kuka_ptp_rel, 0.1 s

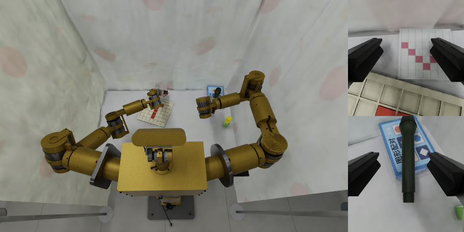R joints -11 73 -1 -107 40 117 120, 485 -316 135, 65 -29 -70, -40 -92 1, 67. L joints 27 104 -20 -36 -20 68 -67, 649 69 28, 58 -4 -81, -7 -100 0, 68. Camera -200 -48 1248, 46 0 -89, -1 -100 -1

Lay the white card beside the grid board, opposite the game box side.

R: GRIP(68.2)
L: PTP_REL {A1 0.13, A2 -0.15, A3 0.01, A4 -0.21, A5 0.09, A6 0.02, A7 -0.07}
L: GRIP(40.4)
